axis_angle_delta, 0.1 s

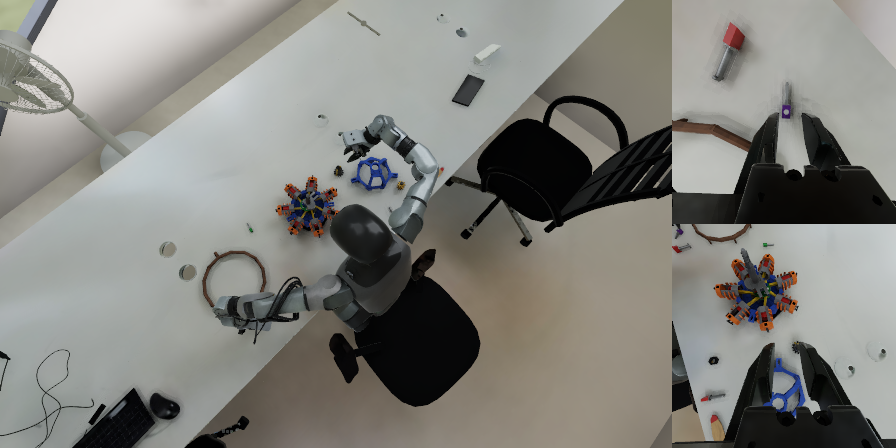R 321 -219 200, 26 60 -76, 92 -40 0, 25. L 133 375 27, -22 -15 -96, -61 79 2, 25. Camera -76 196 1235, 23 -20 -95, -68 -74 -1

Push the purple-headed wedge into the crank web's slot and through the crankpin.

right position: 0.0 0.0 0.0; rotation: 0.23 0.97 -0.04 0.1; gripper: 2.6
left position: 0.2 -0.3 -0.7; rotation: -0.47 -0.87 -0.14 0.7; gripper: 2.5
